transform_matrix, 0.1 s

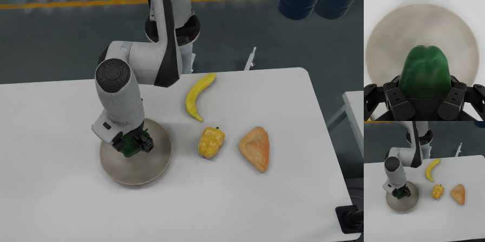R 560 -210 68, -1 0 -100, -79 -61 1, 62. Camera 930 -149 859, -46 10 -88, 19 98 1
matrix: 0.611 -0.792 -0.010 0.560 -0.792 -0.611 0.003 -0.210 -0.009 0.006 -1.000 0.068; gripper: 0.062

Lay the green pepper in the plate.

matrix: 0.634 -0.773 -0.002 0.569 -0.773 -0.634 0.007 -0.216 -0.006 -0.003 -1.000 0.039; gripper: 0.021
